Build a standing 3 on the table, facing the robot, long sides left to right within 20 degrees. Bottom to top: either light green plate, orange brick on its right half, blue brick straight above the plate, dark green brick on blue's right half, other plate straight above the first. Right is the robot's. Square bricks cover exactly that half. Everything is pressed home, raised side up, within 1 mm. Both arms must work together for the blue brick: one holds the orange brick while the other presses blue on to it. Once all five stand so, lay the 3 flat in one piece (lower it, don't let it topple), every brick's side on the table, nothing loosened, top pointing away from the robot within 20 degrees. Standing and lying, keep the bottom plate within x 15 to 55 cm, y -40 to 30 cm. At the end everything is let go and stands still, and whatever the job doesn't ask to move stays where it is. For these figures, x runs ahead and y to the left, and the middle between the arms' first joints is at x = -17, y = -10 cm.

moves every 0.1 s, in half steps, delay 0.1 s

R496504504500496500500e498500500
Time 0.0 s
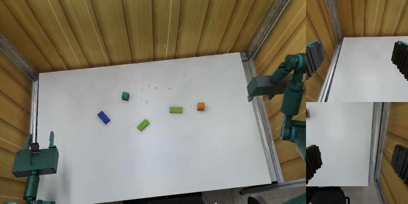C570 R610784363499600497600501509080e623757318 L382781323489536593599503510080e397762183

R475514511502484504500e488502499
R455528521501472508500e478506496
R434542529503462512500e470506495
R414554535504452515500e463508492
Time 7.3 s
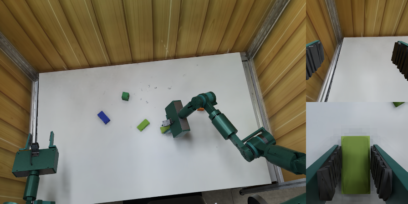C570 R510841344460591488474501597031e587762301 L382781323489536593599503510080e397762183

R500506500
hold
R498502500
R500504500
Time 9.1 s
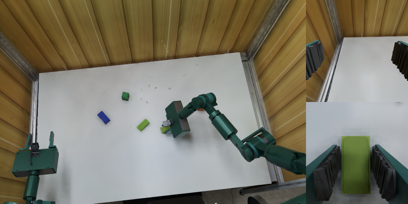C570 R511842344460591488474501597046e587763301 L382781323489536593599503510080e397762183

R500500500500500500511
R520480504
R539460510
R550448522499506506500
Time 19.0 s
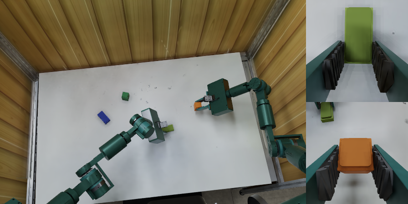C570 R548822367431572490487501599032e614766305 L509843343539591511525501403031e438757281

R492490495
hold
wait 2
R462520476500498500490e485506488
R382556423498490500490e452516465
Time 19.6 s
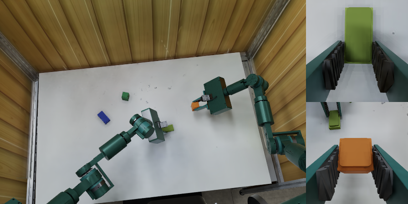C570 R544822365432572489484500599032e609766305 L509843343539591511525501403031e438757281

R321570374498484500490e425518448
R349548389500486502490e437514455
R433518448502494502490e472506479
R487502491
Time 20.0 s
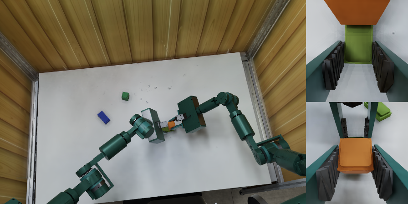C570 R516832345433572482475501597032e601768298 L509843343539591511525501403031e438757281

hold
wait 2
R502502502
R504502502500498498490
R504502502
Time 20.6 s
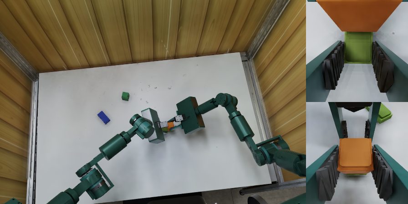C570 R517832345433572482475501597032e600769298 L509843343539591511525501403031e438757281

hold
R500502500
R500504500
R500504500
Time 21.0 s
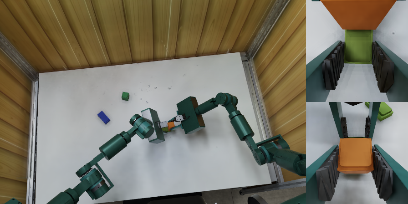C570 R517833345434572482475501597032e600768299 L509843343539591511525501403031e438757281

R498504500
R498504502
R500504500
R500504500
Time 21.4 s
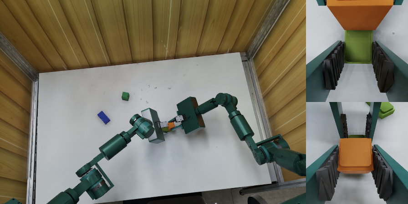C570 R517834346434573482475501597032e600768299 L509843343539591511525501403031e438757281

hold
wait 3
R496500500
R494500501
R496500500
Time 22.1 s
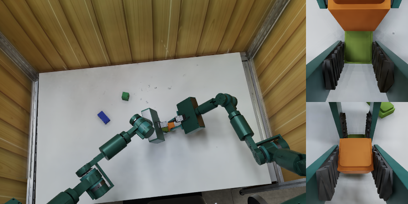C570 R517834346434573482475501597032e600768299 L509843343539591511525501403031e438757281

R498500500
hold
R500502500
R500504500
R500506500
hold
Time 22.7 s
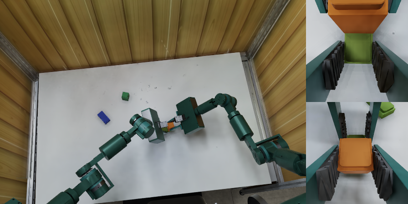C570 R516835346434573482475501597032e600768299 L509843343539591511525501403031e438757281

R500504500
R500504498
R500504500
R502506500
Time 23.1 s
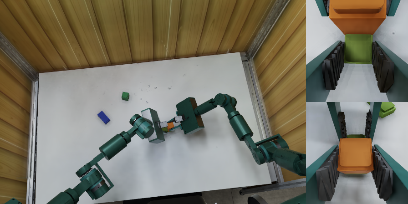C570 R516835346434573482475501597032e599768299 L509843343539591511525501403031e438757281

R502506498
hold
R500504500
R500506500
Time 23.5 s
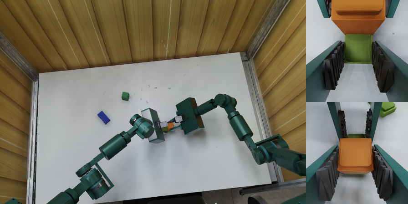C570 R516836346433572482475501597032e599768299 L509843343539591511525501403031e438757281

R502506500
R500500500
R500500500
hold
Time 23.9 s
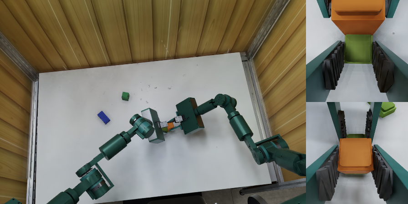C570 R516836346433572482475501597032e599768299 L509843343539591511526501403031e438757281

hold
L500500500500500500528
L500500500500500500528
L500500500500500500523
L500500500500500500512
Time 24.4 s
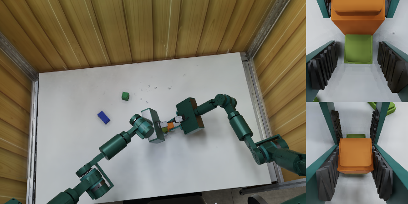C570 R516836346433572482475500597032e599768299 L509843343539591511526501403057e437758281

hold
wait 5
L487484495
L471468491
L449452503502484502500
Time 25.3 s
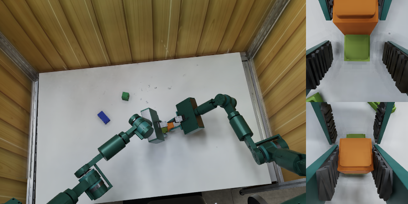C570 R516836346433572482475500597032e599768299 L506837342539591512528501404058e432761279

L438438513502466500500
L436434517504462500500e433528491
L436434517504464500500e438518499
L434434517504466500500
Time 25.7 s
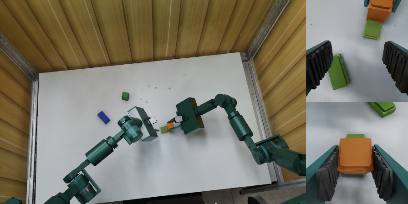C570 R516836346433572482475500597032e599768299 L494825345535591523550503413058e423766277

L436434517502462500500
L438434517502462498500
L438432517504464498500e475502505
L436432517504462500500e477498512
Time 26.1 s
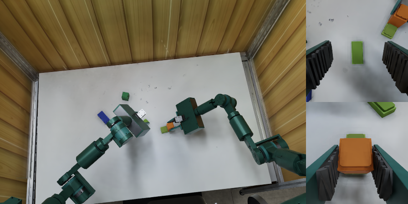C570 R516836346433572482475500597032e599768299 L481810349528590533573503432058e417768276

L436432517504462500500
L465460510502480500500
L492490503
hold
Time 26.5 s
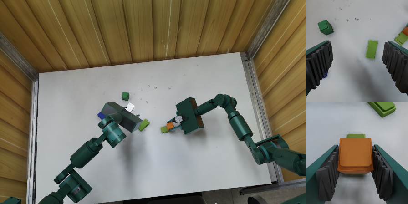C570 R516836346433572482475500597032e599768299 L473801351522589540583504444058e415767277

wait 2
L498502504500496500500e502500500
L489508513498486500500e504500498
L476516521498474498500e506500497
L465526528498464498500e509502493
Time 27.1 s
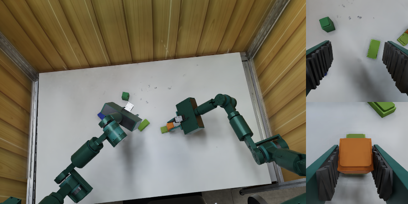C570 R516836346433572482475500597032e599768299 L470803354518590541588503453058e416767277

L452534535496454498500e513502493
L444540536496448498500e515502494
L438544533500444500500e517502492
L432548529502440500500e519502490
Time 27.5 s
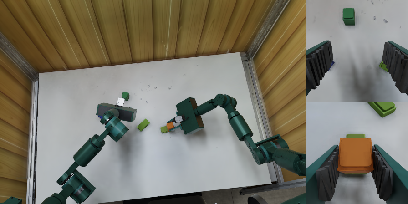C570 R516836346433572482475500597032e599768299 L458811361503590544600502490058e419768275

L431550523502440500500e521502490
L432550515502442502500e521500490
L433550507504444502500e521500490
L437548501506450503500e519502488
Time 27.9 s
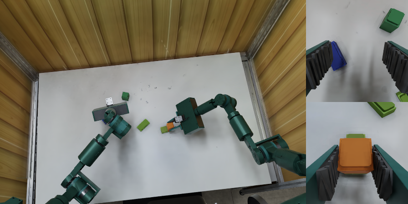C570 R516836346433572482475500597032e599768299 L443822365483589543594501535058e423768273

L446546496508456505500e517502488
L454540493508460505500e515500490
L463534490508468503500e513500491
L471528489506476503500e511502491
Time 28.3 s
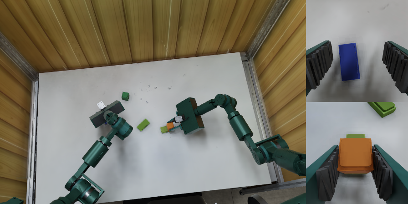C570 R516836346433572482475500597032e599768299 L432831364467585540578501563058e426768271

L479522492504484502500e511500495
L490512495502490502500e506500499
L496504498e502498500
hold
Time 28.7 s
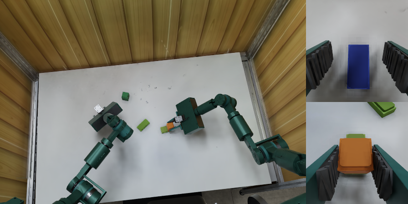C570 R516836346433572482475500597032e599768299 L430834362463585538573501568058e427768270

hold
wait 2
R500500502500500500527
R498496504500500500527
R498498502500500500522
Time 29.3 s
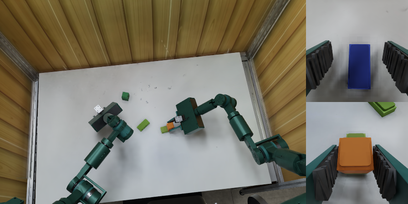C570 R517836346433572482475501597047e599768299 L430834362463585538573501568058e427768270

R498500500500500500511
hold
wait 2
L502516500e500500500
L504548500e502498502
